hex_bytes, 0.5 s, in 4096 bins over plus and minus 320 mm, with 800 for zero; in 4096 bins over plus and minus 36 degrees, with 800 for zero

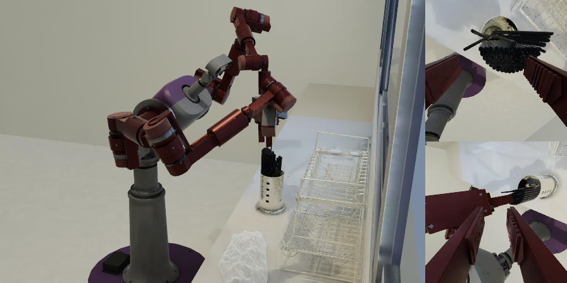R 203 538 1667, 14 64 76, -11 77 -62, 23. L 198 651 1787, 3 99 -11, 26 -12 -96, 69. Base. Camera 923, 0 34 94, 100 0 0

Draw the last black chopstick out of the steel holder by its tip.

7FA809809B6B88F7F0B7888D7BD80F8327B77ED5C1800800800
